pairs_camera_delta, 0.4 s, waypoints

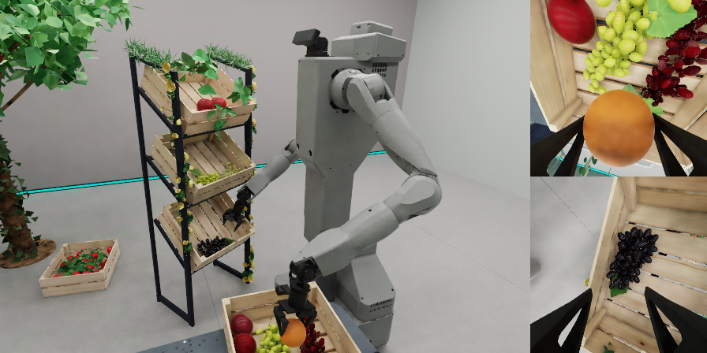R -204 289 1829, -42 87 27, -86 -47 19, 71. L 87 487 1013, -13 98 17, 89 4 46, 81. Camera 1466, 0 -94 -34

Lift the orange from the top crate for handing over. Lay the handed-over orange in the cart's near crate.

R: position x=-59 y=+56 z=+37 rotation rx=-4.5 ry=+9.8 rz=+3.7 grip=+1 | L: position x=+0 y=+0 z=+0 grip=-14
